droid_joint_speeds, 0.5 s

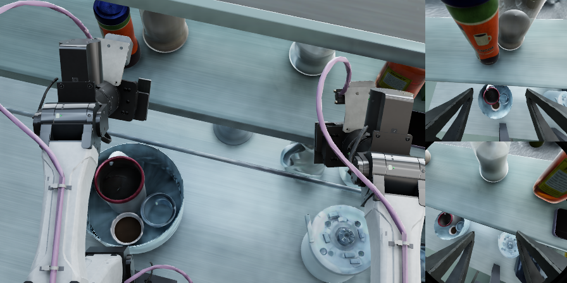R joints 7 69 69 -53 -10 -7, 310 -132 65, 57 25 -78, 31 -95 -7, 68. L joints 14 64 67 -52 7 9, 299 256 79, 67 5 -74, 5 -100 -2, 84. Camera -106 -15 881, 39 10 -92, 24 -97 0

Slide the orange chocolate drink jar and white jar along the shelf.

[0.25, 0.11, -0.16, 0.50, -0.06, 0.05, 0.31, 0.03, -0.12, -0.34, 0.51, 0.03, -0.05, 0.06]
